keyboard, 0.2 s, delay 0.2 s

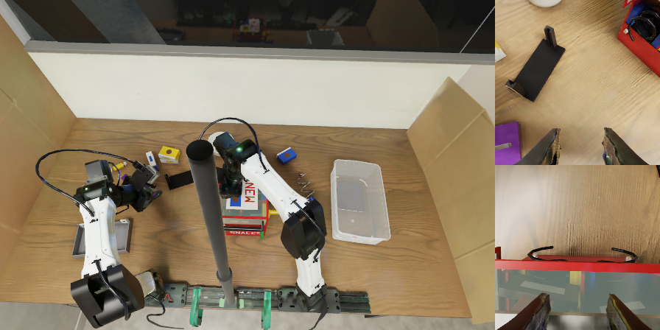R -60 815 416, -29 96 0, 1 0 100, 38. L -283 791 403, 48 72 51, 75 -3 -66, 29. Camera 1008, 2 84 54, 100 -2 0

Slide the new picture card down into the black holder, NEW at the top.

R> d9
